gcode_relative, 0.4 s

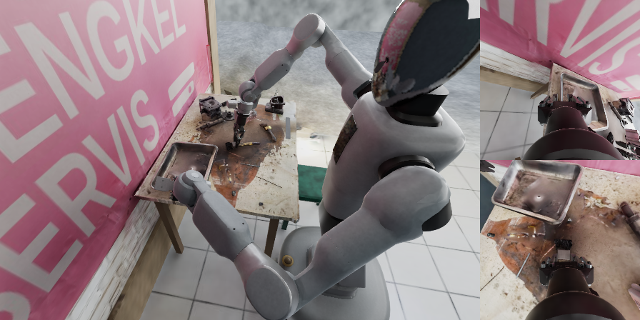R 502 -376 23, 18 20 -96, 42 -90 -11, 41. L 686 18 76, 54 -46 -70, 3 -82 57, 32. Camera 304 545 803, 13 -71 -69, -98 -19 0

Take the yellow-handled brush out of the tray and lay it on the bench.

T1 G91 G1 X1.2 Y-0.1 Z-6.8 A0.0 B-0.1 C0.0 S0.0
T2 G91 G1 X1.1 Y-3.5 Z-4.4 A-0.3 B1.0 C0.4 S31.7
